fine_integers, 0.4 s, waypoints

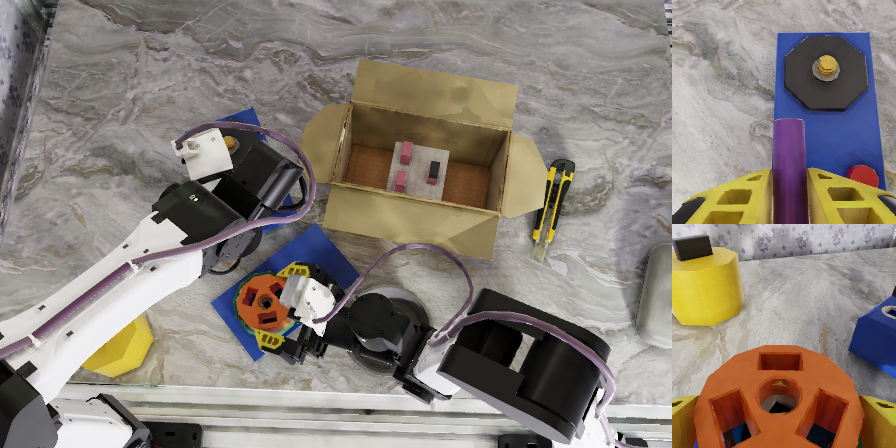R 194 111 65, 30 92 -24, 95 -31 -1, 78. L 327 185 159, 58 31 -75, 45 -89 -2, 15. Camera -3 -5 935, 35 3 -94, 4 -100 -2
19407,11111,6529,-16432,-11804,-12781,7809,32686,18491,15883,-27088,-6357,-10063,1547

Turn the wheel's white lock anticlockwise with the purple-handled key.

20073,11517,7866,-16167,-11276,-13460,3731,32937,18335,15199,-27215,-6187,-10214,0
